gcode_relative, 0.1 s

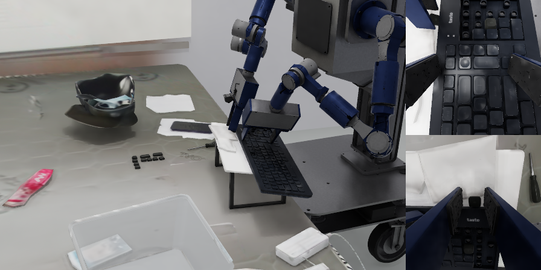R 388 49 168, 28 -3 -96, -22 -98 -3, 27. L 338 144 158, 1 -59 -81, -96 21 -17, 86. Camera 1057 1640 914, -31 -86 -41, -94 34 0

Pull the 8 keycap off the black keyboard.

T1 G91 G1 X0.0 Y0.0 Z0.0 A0.0 B0.0 C0.0 S27.0
